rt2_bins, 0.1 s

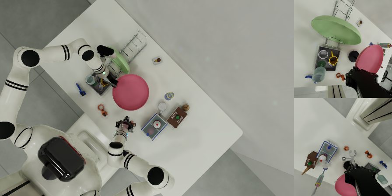R 277 -60 159, 29 20 -94, -58 82 -1, 12. L 372 117 156, -7 -40 -91, 30 -88 37, 4. Camera 368 -105 1354, 6 4 -100, 68 -73 1

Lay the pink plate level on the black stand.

0 128 128 128 128 128 128 255 126 128 126 127 130 130 255
